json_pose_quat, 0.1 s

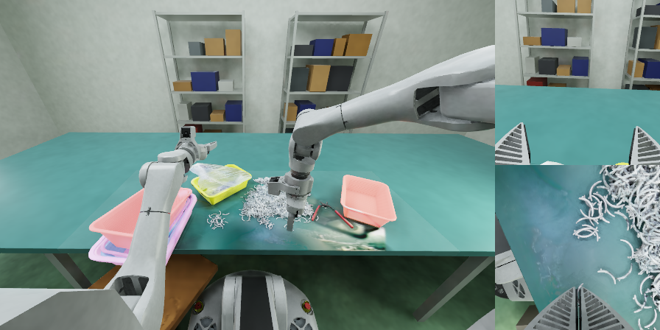R 237 -135 40, 0 0 -100, 93 -37 0, 2. L 518 232 259, 98 1 -22, 1 -100 0, 118. Base. Camera -237 26 586, 87 0 -50, 0 -100 0
{"right": {"position": [0.237, -0.135, 0.040], "rotation": [0.000, -0.828, -0.561, 0.001], "gripper": 0.002}, "left": {"position": [0.518, 0.232, 0.259], "rotation": [0.001, -0.780, -0.003, -0.626], "gripper": 0.118}, "base": [0.000, 0.000, 0.000]}

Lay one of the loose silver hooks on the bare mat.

{"right": {"position": [0.237, -0.128, 0.042], "rotation": [-0.001, -0.819, -0.574, 0.001], "gripper": 0.001}}
